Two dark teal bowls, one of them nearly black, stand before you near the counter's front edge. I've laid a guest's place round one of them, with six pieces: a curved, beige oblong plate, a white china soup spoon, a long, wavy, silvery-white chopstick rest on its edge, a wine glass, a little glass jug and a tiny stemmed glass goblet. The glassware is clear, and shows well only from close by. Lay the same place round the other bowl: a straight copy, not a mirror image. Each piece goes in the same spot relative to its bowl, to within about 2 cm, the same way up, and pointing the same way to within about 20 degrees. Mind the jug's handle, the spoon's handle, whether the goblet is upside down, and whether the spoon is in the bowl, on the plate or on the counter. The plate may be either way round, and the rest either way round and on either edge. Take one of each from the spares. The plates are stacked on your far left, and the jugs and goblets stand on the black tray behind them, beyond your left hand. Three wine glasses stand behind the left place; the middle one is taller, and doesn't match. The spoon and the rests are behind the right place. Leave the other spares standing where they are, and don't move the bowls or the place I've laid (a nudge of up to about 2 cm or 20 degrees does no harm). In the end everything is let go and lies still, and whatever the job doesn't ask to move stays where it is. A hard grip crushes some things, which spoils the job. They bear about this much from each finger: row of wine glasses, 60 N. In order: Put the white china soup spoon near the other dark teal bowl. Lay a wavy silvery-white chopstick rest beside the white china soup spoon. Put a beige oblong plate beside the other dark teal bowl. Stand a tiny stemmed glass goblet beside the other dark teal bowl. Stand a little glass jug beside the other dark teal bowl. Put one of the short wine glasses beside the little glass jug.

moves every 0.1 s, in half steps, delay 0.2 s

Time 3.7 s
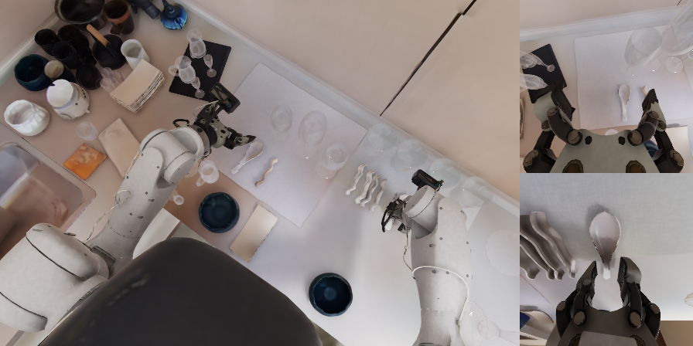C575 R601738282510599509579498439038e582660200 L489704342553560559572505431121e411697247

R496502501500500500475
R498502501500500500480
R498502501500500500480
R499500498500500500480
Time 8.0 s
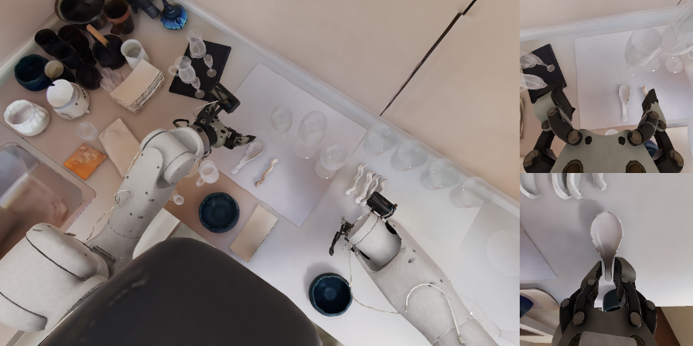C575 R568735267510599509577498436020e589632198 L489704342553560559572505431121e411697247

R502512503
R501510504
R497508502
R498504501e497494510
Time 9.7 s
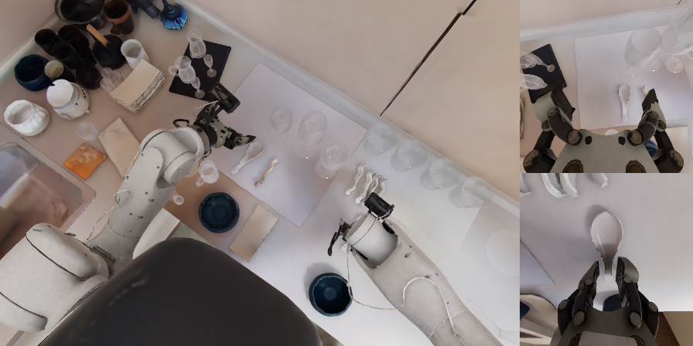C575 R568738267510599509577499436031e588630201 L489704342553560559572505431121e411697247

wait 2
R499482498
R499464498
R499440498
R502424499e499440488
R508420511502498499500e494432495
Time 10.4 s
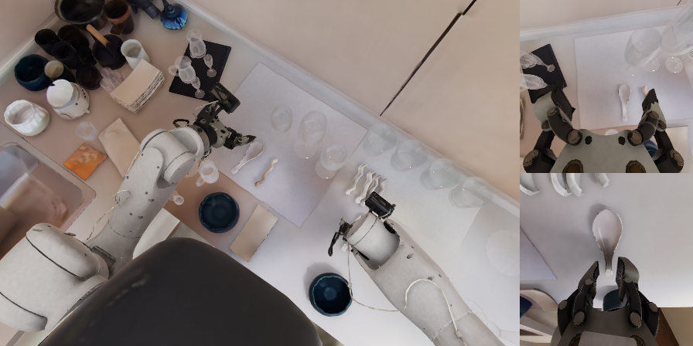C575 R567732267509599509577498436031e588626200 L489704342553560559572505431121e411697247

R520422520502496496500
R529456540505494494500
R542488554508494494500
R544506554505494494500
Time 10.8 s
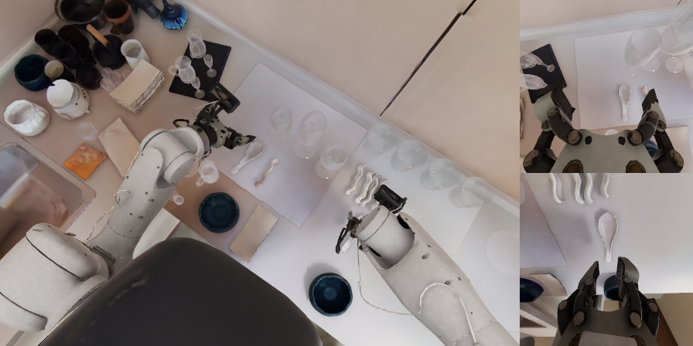C575 R570719271510599511578499438031e587617200 L489704342553560559572505431121e411697247

R543508553505492494500e481492538
R540508552506492495500e481496538
R544504554505494494500
R542506551505494494489
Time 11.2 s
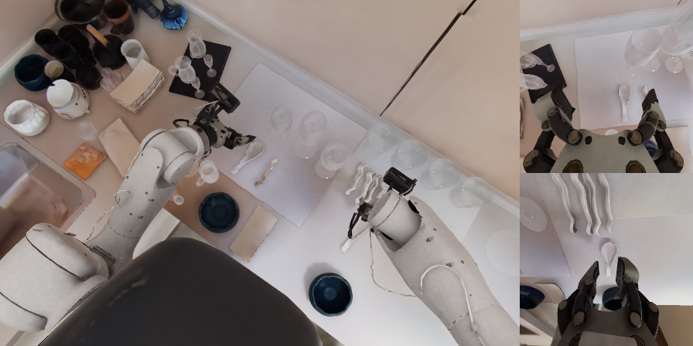C575 R579720282513598517581499442031e584616206 L489704342553560559572505431121e411697247

R532508541504494495489
R525508531502496496493
R513504518
R511504512502498499500e501514504
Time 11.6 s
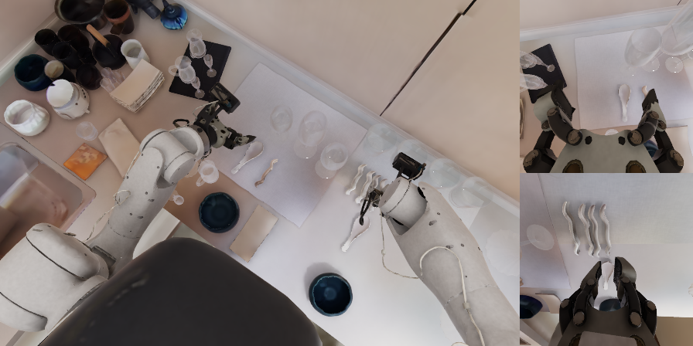C575 R586720292515597521584498445021e582617211 L489704342553560559572505431121e411697247

R512506513e501516504
R513506515503498500500
R509504513
R508502511
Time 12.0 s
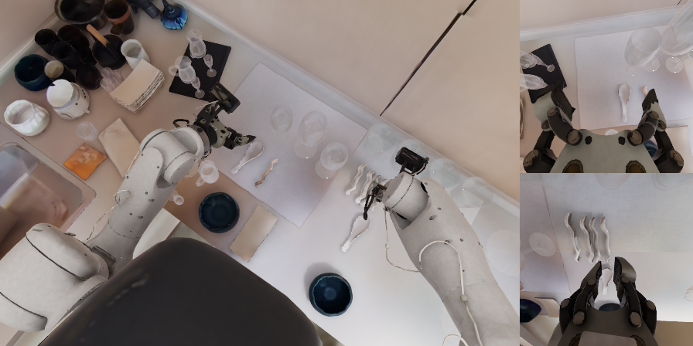C575 R588721295516596522584499446021e581619213 L489704342553560559572505431121e411697247

R508502511500498500500
R508504511
R507504510500498497500
R504504505
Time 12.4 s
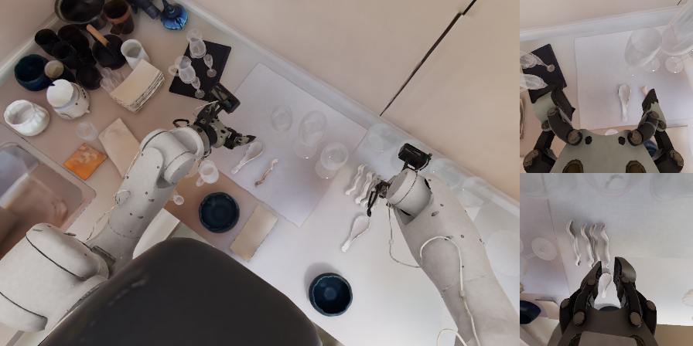C575 R590721297516596523585499447021e581620214 L489704342553560559572505431121e411697247

hold
hold
hold
hold
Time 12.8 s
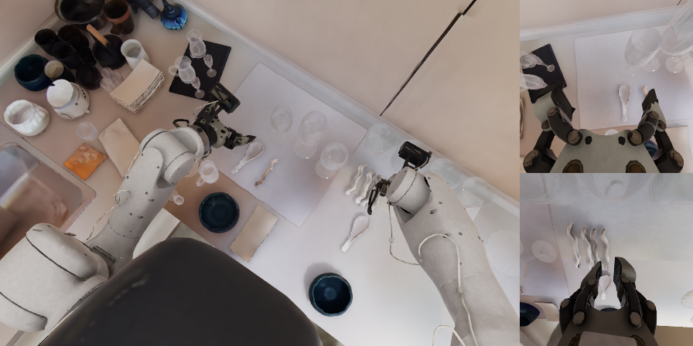C575 R591721298517596524585498448021e580621215 L489704342553560559572505431121e411697247

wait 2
R500514500500498500500
R500528503500496500500
R498546501498494501500
R498556504498492501500
R498552501
R498544501500496500500
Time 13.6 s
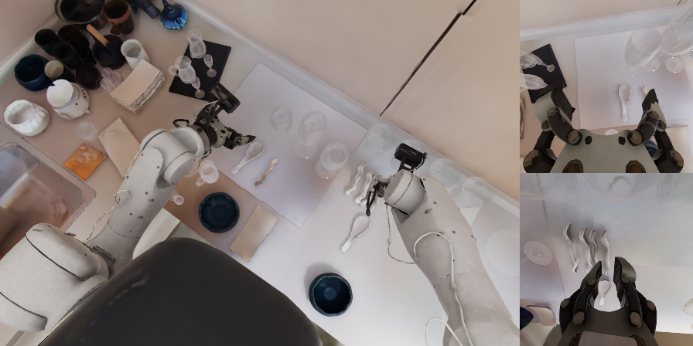C575 R591729299515596524588498452021e579625217 L489704342553560559572505431121e411697247

R500532503
R500524500
R500512500500500500479
R500504500500500500479
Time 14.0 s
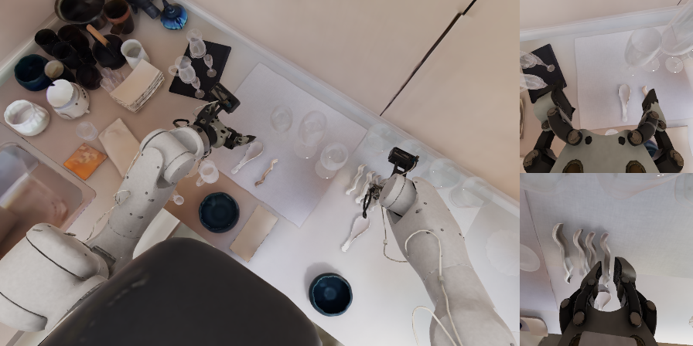C575 R590736299515596525588498453016e578630219 L489704342553560559572505431121e411697247

R500500500500500500490
R499502498498500501492
R499500498498500501492
R500500500500500500492
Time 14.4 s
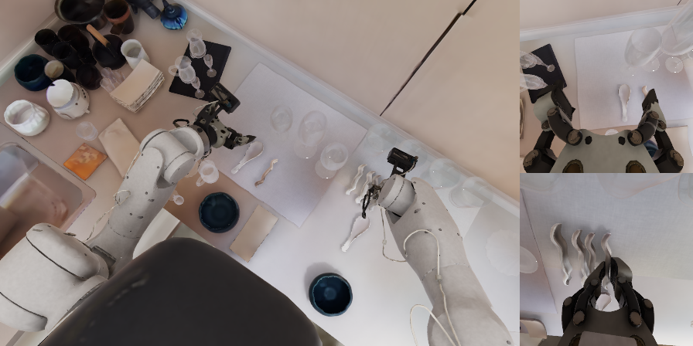C575 R591736299515596525588499453008e578630219 L489704342553560559572505431121e411697247

R499488498
R499476498
R504456499
R507446503e513478481
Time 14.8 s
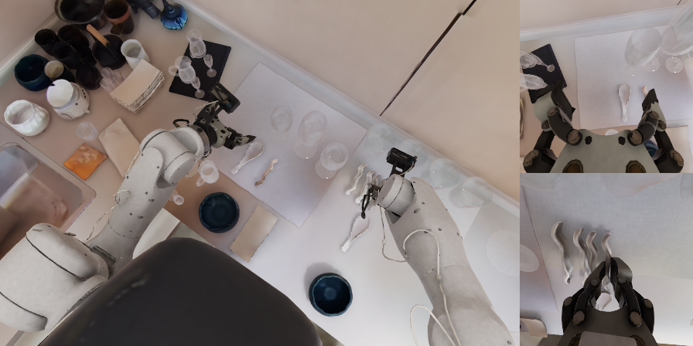C575 R590735299514596524589498454008e578629218 L489704342553560559572505431121e411697247

R505442504e513478481
R502442503
R504462502
R505482504
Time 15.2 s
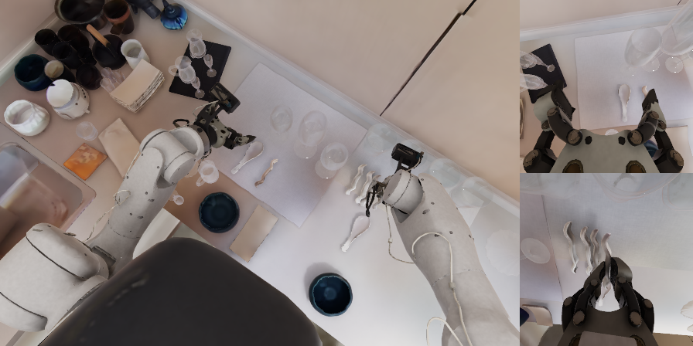C575 R590725299514596524589498454008e580625216 L489704342553560559572505431121e411697247

R504496499
R503498498
hold
R503498500
R503498500
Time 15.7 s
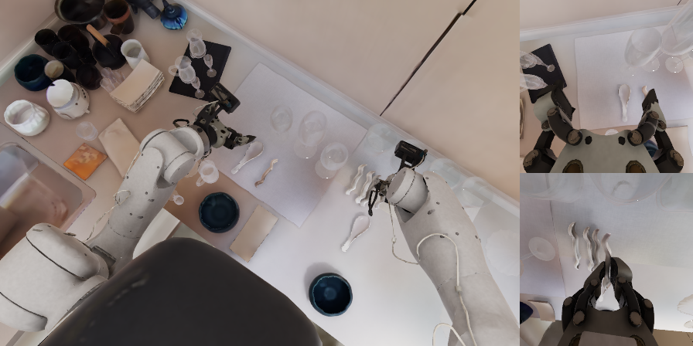C575 R590723299514596525589499454008e581623214 L489704342553560559572505431121e411697247

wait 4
R498500484501502502492
R495500466501504502492
R493500443502508506492
R490500431503510508492
R492502424503510508492
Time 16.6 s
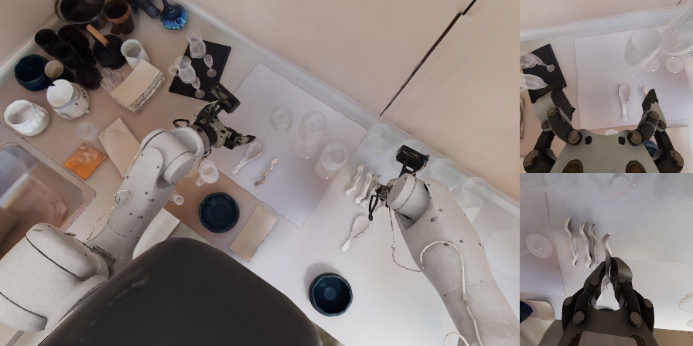C575 R589723292514596525587501450008e585621207 L489704342553560559572505431121e411697247

R489502424503508508492
R491502423503510508492e531510416
R490500425503510508492e525516412
R489502427506510508492
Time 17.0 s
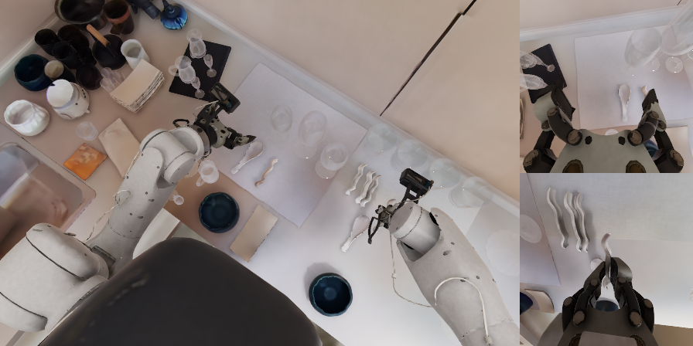C575 R588723278512596526584505445008e589621194 L489704342553560559572505431121e411697247

R488504425506510508492
R491514433505508506492
R495524445504506505492
R494520465
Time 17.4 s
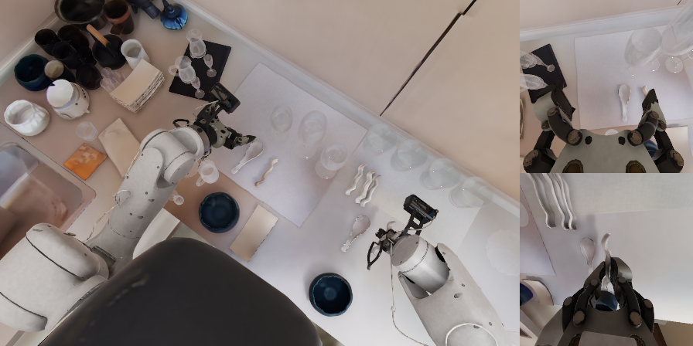C575 R586724265509595530580511441008e593624180 L489704342553560559572505431121e411697247

R495526484
R498530497
R498534497
R496528498
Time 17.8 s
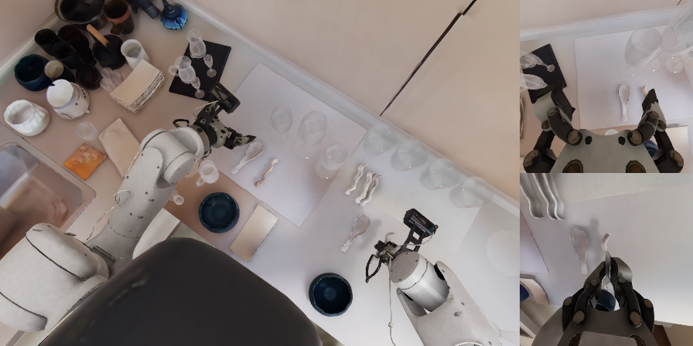C575 R586728260509595530578512439008e593626175 L489704342553560559572505431121e411697247

R496522498
R494514499
R494514499
R496516501
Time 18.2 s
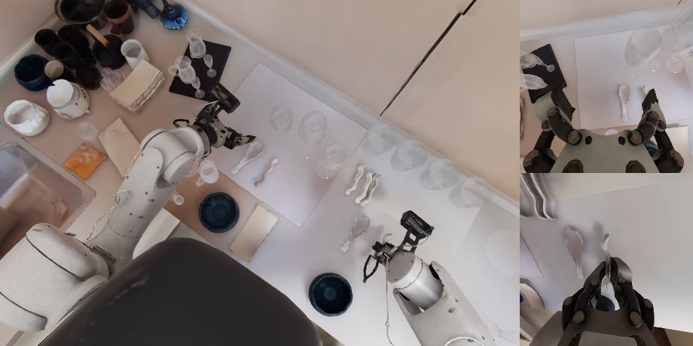C575 R586732260509595530579512439008e593628176 L489704342553560559572505431121e411697247

R497512500
R496512501
R496514501
R494512499
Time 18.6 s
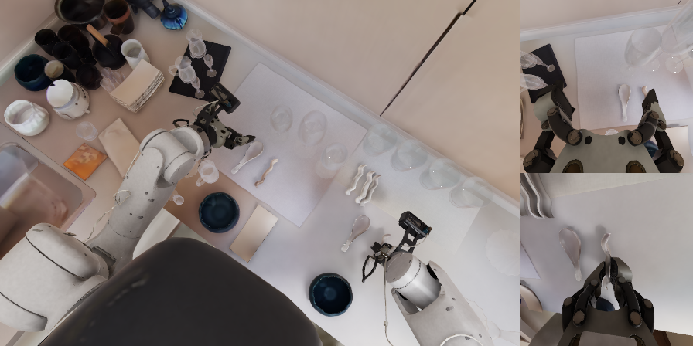C575 R586734260509595530579512439008e593628177 L489704342553560559572505431121e411697247

R496506501
R496502501
hold
hold
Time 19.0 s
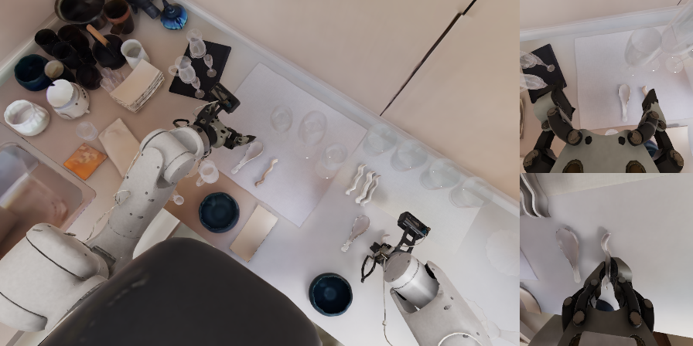C575 R586735260508595530579512439008e593629178 L489704342553560559572505431121e411697247

hold
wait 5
R500500500500502500514
R500500500500502500512
R502500499500500500510
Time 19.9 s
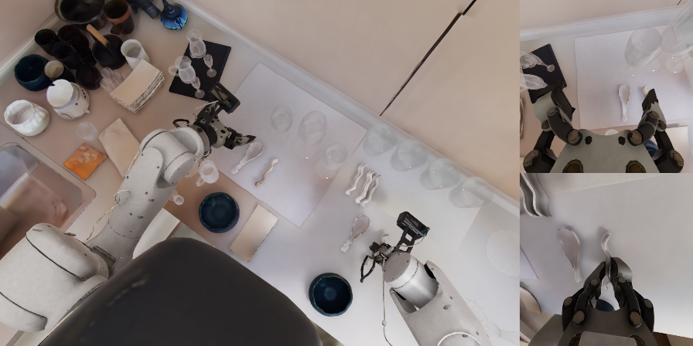C575 R585736260508595530578512439013e593629178 L489704342553560559572505431121e411697247

hold
hold
hold
hold
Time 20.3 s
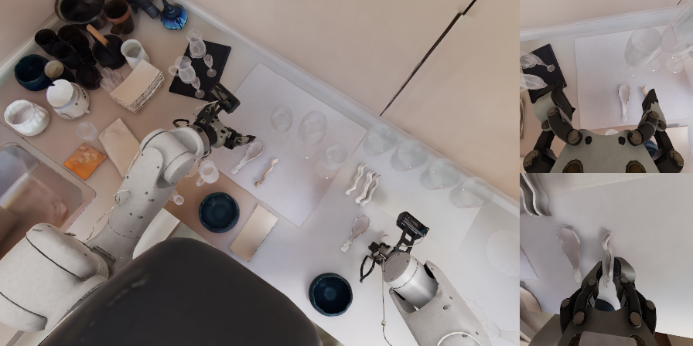C575 R585736260508595530579513439019e593628177 L489704342553560559572505431121e410697247

R502482499 L486502508
R500464497 L470504517
R500440497 L451506528500498503500
R502428496 L443508534501496504500
R503448500 L459506525
R508450504503500498500 L462508520
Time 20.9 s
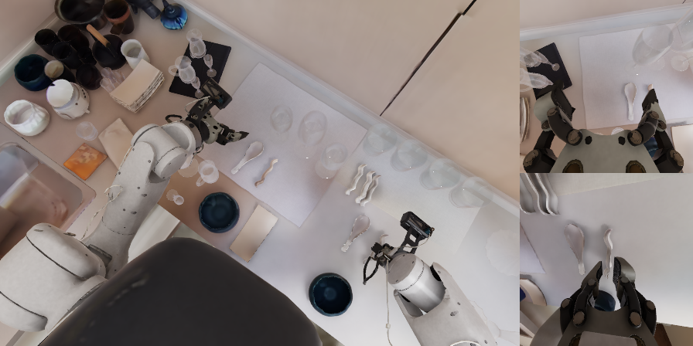C575 R585726259508595529579512439019e593625174 L482704347552561560572506431121e408696248

R512438503504500495500 L459506522
R515436507505500494500 L456508524
R527444513509496491500 L451506528500496503500
R540448518512496489500 L442508532501496504500
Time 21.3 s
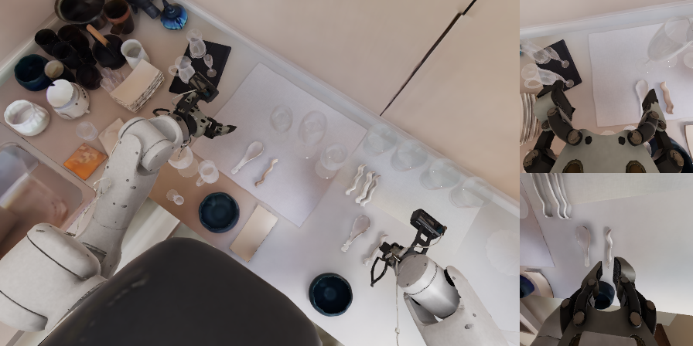C575 R587715260510594531579512440019e592621169 L474705351552561560572506431121e404695249

R550446521517496485500 L435508537
R550448521519494482500 L434510535500496503500
R547448520519494482500e496510464 L433510537500496503500
R544448520518494484500e495512466 L435508537500496503500
